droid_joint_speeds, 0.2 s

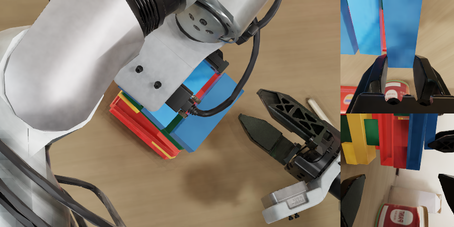R joints -81 -71 113 -8 -23 -6 -42, 274 -65 87, 44 87 -22, 11 19 98, 80. L joints -117 38 -95 36 22 -75 -49, 316 49 127, 14 -8 -99, 45 89 -1, 27. Camera 101 194 703, 22 -25 -94, 20 -93 29

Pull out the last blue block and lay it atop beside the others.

[0.00, 0.00, 0.00, 0.00, 0.00, 0.00, 0.00, 0.00, 0.15, -0.31, 0.07, 0.46, 0.32, -0.24, 0.26, 0.71]
